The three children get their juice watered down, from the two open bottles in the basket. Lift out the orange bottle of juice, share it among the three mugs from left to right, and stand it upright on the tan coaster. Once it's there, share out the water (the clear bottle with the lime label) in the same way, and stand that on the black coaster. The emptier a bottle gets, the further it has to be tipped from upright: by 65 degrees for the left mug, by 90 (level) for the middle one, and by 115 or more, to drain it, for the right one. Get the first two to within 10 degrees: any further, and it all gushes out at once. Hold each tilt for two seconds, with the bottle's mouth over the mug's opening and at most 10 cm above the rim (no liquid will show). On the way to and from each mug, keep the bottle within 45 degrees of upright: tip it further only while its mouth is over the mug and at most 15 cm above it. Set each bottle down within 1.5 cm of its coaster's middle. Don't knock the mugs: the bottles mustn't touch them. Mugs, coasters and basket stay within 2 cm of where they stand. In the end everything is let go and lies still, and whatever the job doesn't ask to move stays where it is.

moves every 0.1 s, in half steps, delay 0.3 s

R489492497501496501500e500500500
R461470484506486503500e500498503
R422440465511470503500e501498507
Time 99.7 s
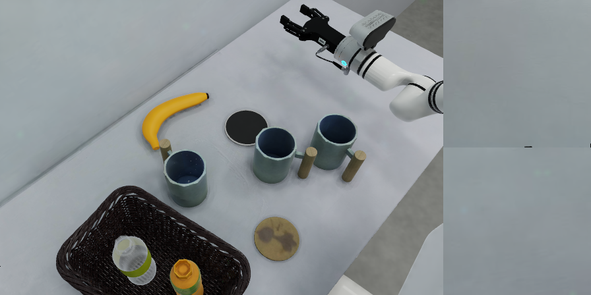C557 R541637433434499576575506565062e603599335 L421614264425462554563485576063e508599220

R388416440515456505500e501494510
R367406408518444505500e499492517
R351404368518432502500e498490521
R352414329517424498500e499490520
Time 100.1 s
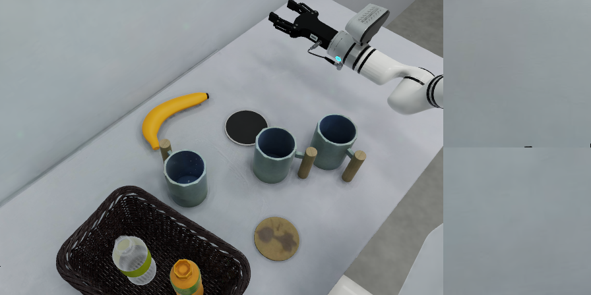C557 R529629428424495565565505576062e603598336 L421614264425462554563485576063e508599220

R369434295517418492500e499488520
R397462269515416484500e500488521
R431490256515418475500e502488520
R471518258515422470500e502488520
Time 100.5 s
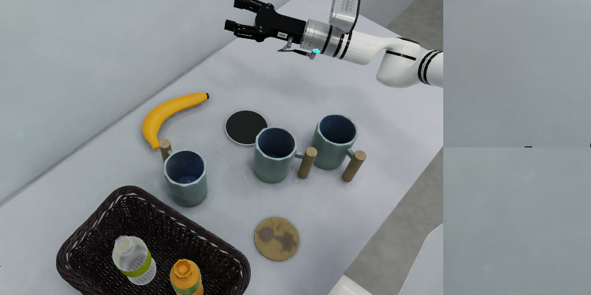C557 R500613397402490520520497598062e603596339 L421614264425462554563485576063e508599220

R507540274514428465500e499486520
R536556302517436463500e499486520
R554562334519444464500e498486518
R562560370517454468500e496488517
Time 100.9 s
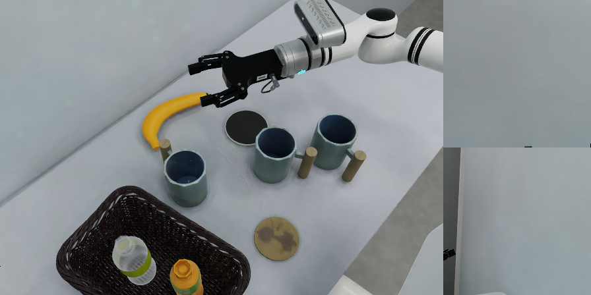C557 R489614348408510463462492592062e603594343 L421614264425462554563485576063e508599220

R561554404515464472500e498490513
R550542436514476479500e501492510
R531524466509486489500e501496507
R512508489504494496500e500498503
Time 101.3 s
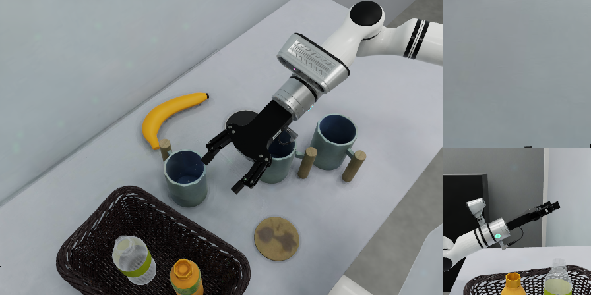C557 R499626315433536435430498571062e602592347 L421614264425462554563485576063e508599220

hold
hold
hold
hold
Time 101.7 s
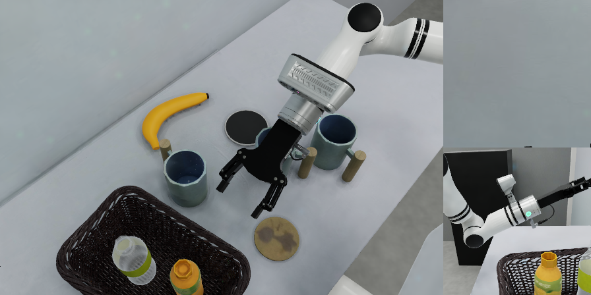C557 R505631309442544431424500565062e602591348 L421614264425462554563485576063e508599220

R491504487
R481508477
R468512459
R460516453
R457520447
R456522443
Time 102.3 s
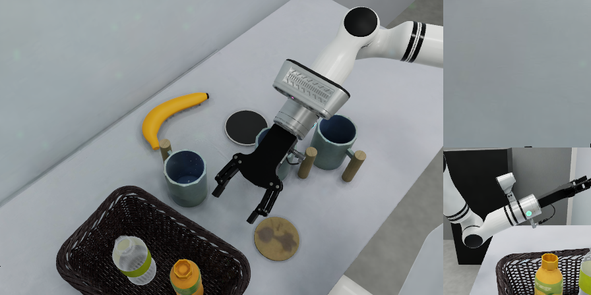C557 R503632307442544432424500564062e601591347 L421614264425462554563485576063e508599220

R456526443
R458526446
R475518466
R481518471e480496496
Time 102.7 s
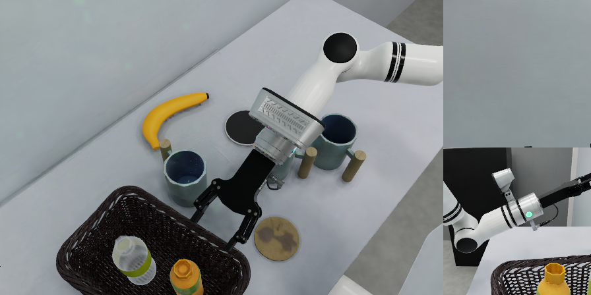C557 R495636298442544432424500565062e594593343 L421614264425462554563485576063e508599220

R480524475e480494499
R484522479
R485516484
R488514481
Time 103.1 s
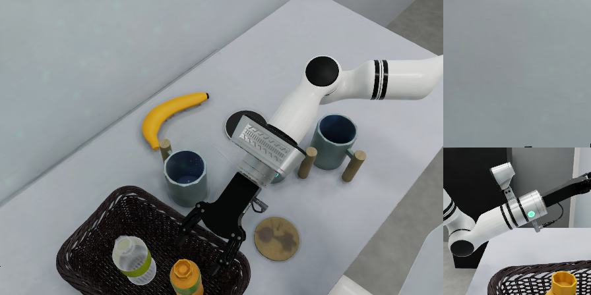C557 R488641290442544431423500564062e588594339 L421614264425462554563485576063e508599220

R489512483
R492508488
R492506491e491492508
R491508490e490490509
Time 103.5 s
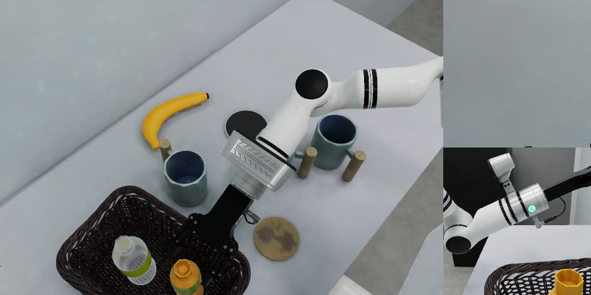C557 R486644287442544431423500564062e584593337 L421614264425462554563485576063e508599220

R492512494
R493510495
R495506491
R496504493
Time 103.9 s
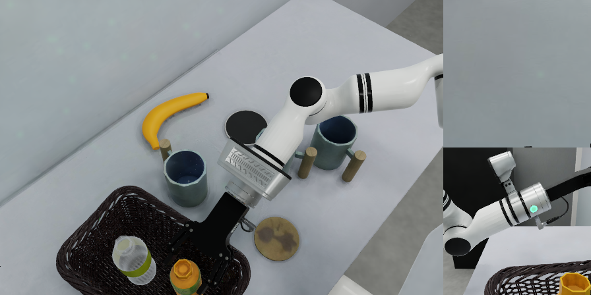C557 R484646284442544431423500564062e582593337 L421614264425462554563485576063e508599220

R497502497
hold
hold
hold
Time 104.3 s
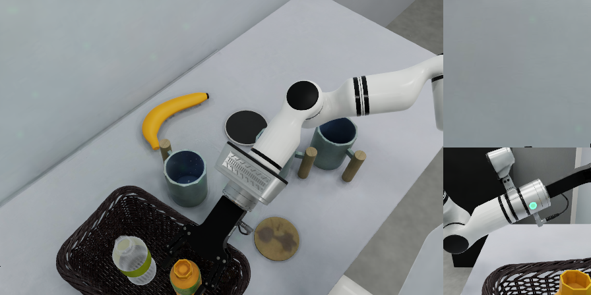C557 R483647284442544431423500564062e581592337 L421614264425462554563485576063e508599220

hold
R500500500500500500460
R500500500500500500460
R500500500500500500460
R500500500500500500460
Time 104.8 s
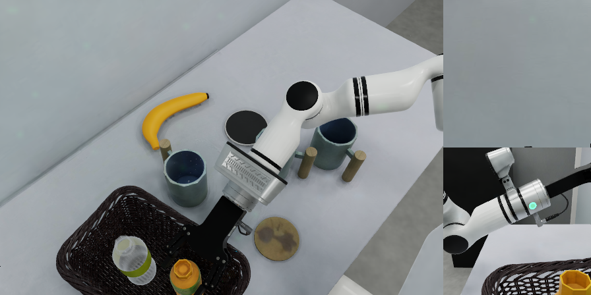C557 R483647284442544431423500564056e581592336 L421614264425462554563485576063e508599220

R500500500500500500460
R500500500500500500460
R500486500
R500474500
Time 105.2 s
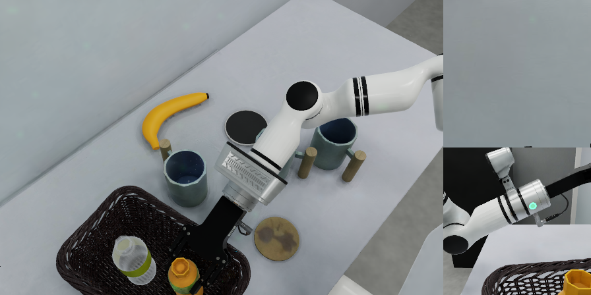C557 R483647284442544431423500564046e581592337 L421614264425462554563485576063e508599220

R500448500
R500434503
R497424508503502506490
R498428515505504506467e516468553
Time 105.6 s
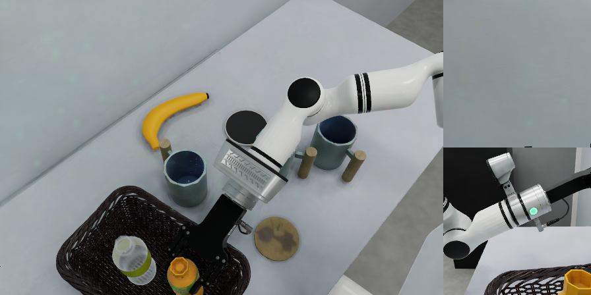C557 R483643283443544431423501564046e582592339 L421614264425462554563485576063e508599220

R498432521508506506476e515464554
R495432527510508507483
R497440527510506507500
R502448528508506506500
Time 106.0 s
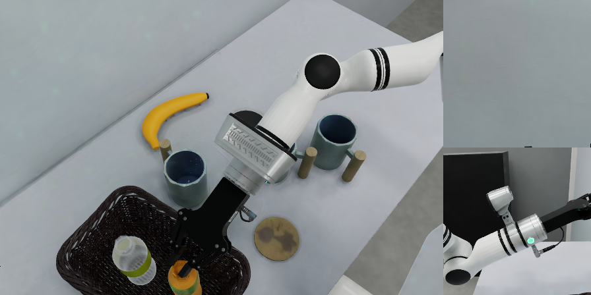C557 R483629284440543433425500567009e585588346 L421614264425462554563485576063e508599220

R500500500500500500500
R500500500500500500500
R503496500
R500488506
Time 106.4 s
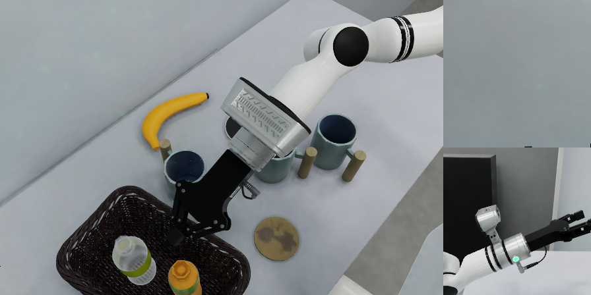C557 R482618288435544438429495570000e587582353 L421614264425462554563485576063e508599220

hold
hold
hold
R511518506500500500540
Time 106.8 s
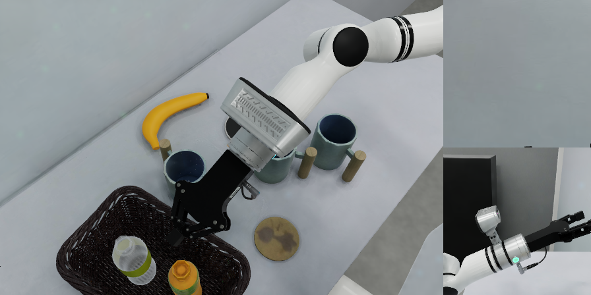C557 R482618288435544438429495570000e588582353 L421614264425462554563485576063e508599220

R519532509499500499540
R528552513496502496540
R531560513495502494534
R531568510495502494521
R525568507495502494510
R514568498495502494500
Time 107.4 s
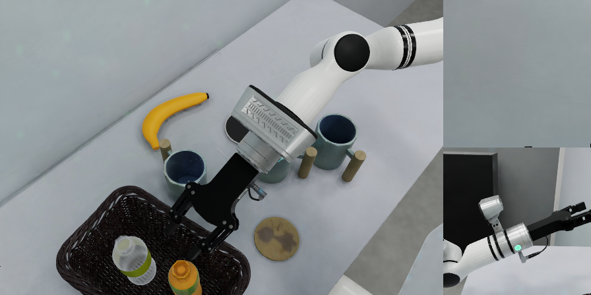C557 R485624290435544437429495570046e591585352 L421614264425462554563485576063e508599220

R503562492496502496500
R488546478
R480532472
R480518475
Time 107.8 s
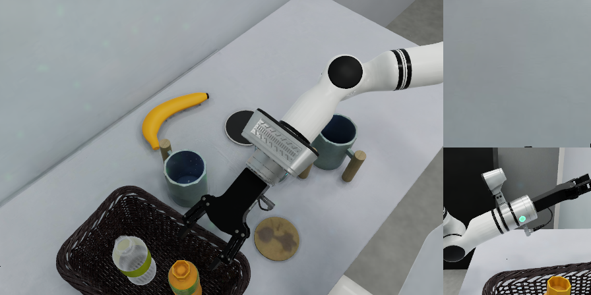C557 R489636292436545437429497570061e595590347 L421614264425462554563485576063e508599220

R482514481
R484512485
R486510485
R491506490
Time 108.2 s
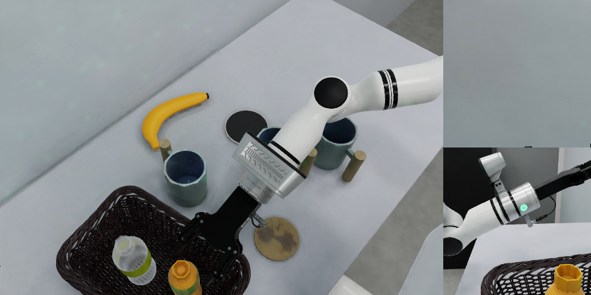C557 R487644288437545437429499570061e591593341 L421614264425462554563485576063e508599220

R492506491e487494504
R491508490e487492504
R492510494
R493506498
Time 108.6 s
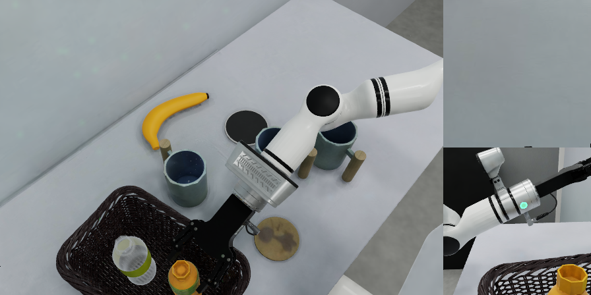C557 R484646285437544437429499570061e588594339 L421614264425462554563485576063e508599220

R496504493
R493504493
R496502493
R499500496
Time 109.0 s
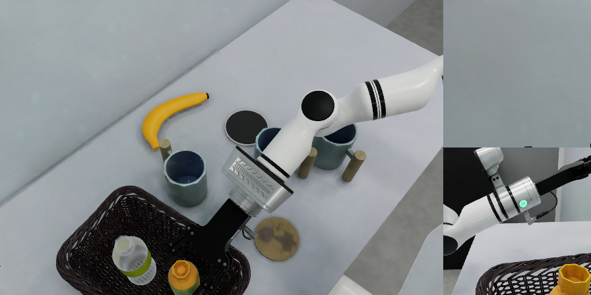C557 R483648284437545437429499571061e586593339 L421614264425462554563485576063e508599220

hold
hold
R499500499497500500460
R499500499497500500460
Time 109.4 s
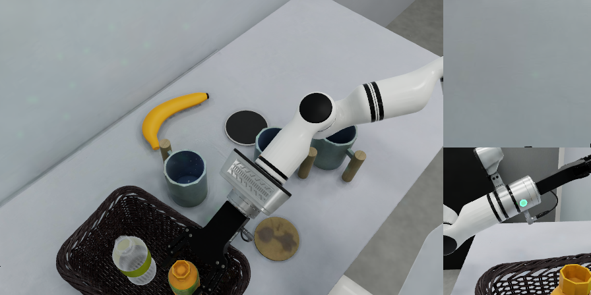C557 R483648284437545437429499571061e585593339 L421614264425462554563485576063e508599220

R500500500500502500460
R500500500500500500460
R501500501500500500460
R499500501500500500460
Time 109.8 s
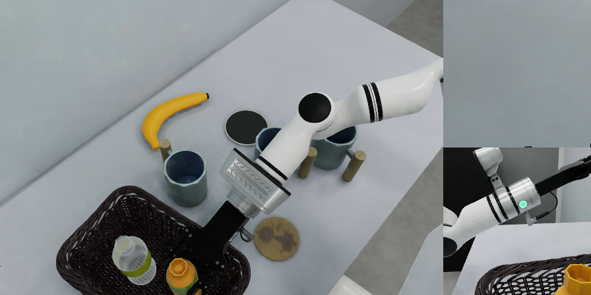C557 R482648284436544437429500571047e585593338 L421614264425462554563485576063e508599220

R500488500
R500474500
R499448501
R497430500
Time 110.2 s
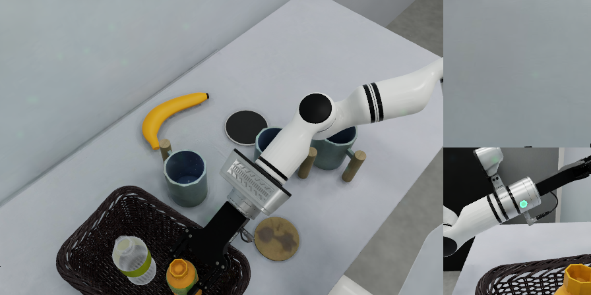C557 R483648283437544437429500571046e585593339 L421614264425462554563485576063e508599220

R495418507504502504490
R492416512507504505490
R491418519508504506490e492436565
R491422522511504506490
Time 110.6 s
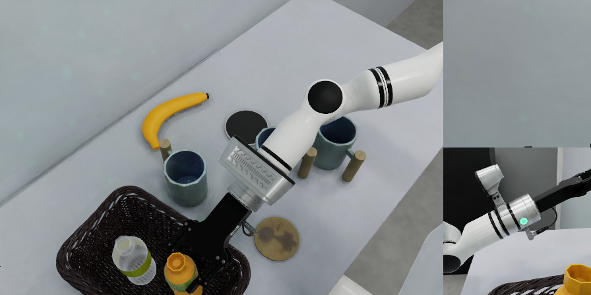C557 R483638283437545437430501571046e586589345 L421614264425462554563485576063e508599220

R493434531513506505490
R494440532512504508490
R498466521508502506490
R498484507
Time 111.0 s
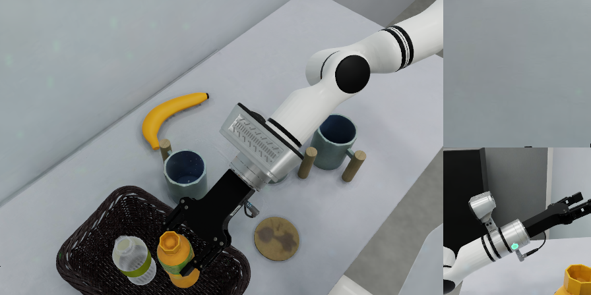C557 R482624287433547442434498575046e585578356 L421614264425462554563485576063e508599220

R500494500
R499494499
R499494499
R497494497
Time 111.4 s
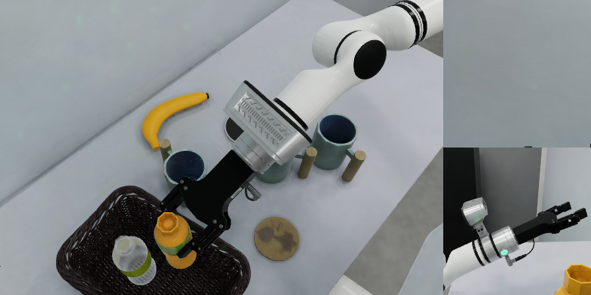C557 R482619290431548445435493576046e585571361 L421614264425462554563485576063e508599220

R499494499
hold
hold
hold
hold
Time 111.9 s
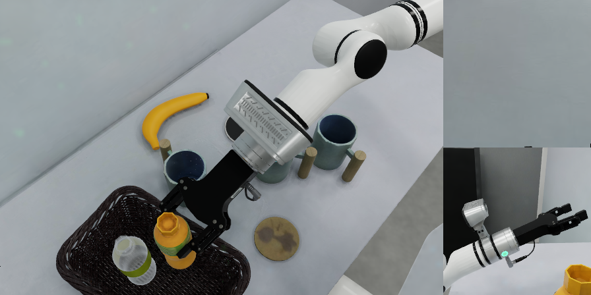C557 R482618290431548445435493575046e585571361 L421614264425462554563485576063e508599220

R503484521506502500490
R508470541511504500490
R507470564518504502490
R508482571518504502490
R507488567516504499490
R504494567516504499490
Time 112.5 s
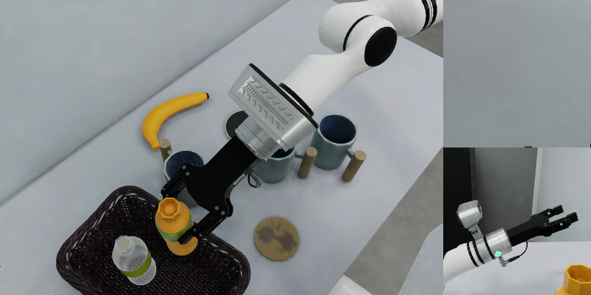C557 R482615294430549448436491577046e586568363 L421614264425462554563485576063e508599220

R504498572517504501490
R504500578518504499490
R502502555513504499490
R499504555513504499490
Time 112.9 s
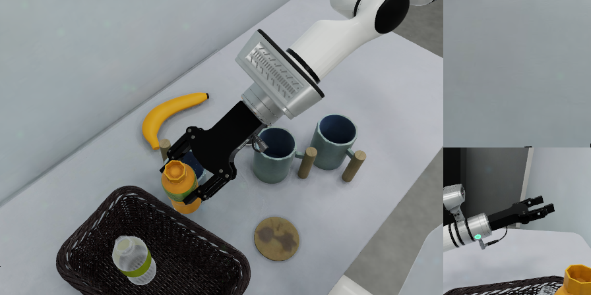C557 R483612308429555456438480576046e591560367 L421614264425462554563485576063e508599220

R497508565517502501490
R496510582521504500490
R500508554513504499490
R498510551513500499490
